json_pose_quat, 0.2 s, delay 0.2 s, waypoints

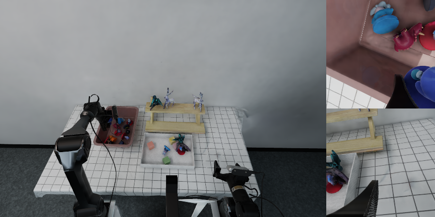R 169 -307 148, 92 -5 -38, -10 -99 -11, 100. L 456 340 105, 27 -1 -96, -94 -23 -26, 44. Camera -103 14 882, 66 -2 -76, -2 -100 1
{"right": {"position": [0.169, -0.307, 0.148], "rotation": [0.021, -0.828, 0.072, -0.555], "gripper": 0.100}, "left": {"position": [0.456, 0.340, 0.105], "rotation": [0.082, -0.776, 0.616, -0.111], "gripper": 0.044}}

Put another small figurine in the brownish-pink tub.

{"right": {"rotation": [0.019, -0.828, 0.071, -0.555]}, "left": {"position": [0.459, 0.341, 0.058], "rotation": [0.083, -0.772, 0.621, -0.108], "gripper": 0.000}}
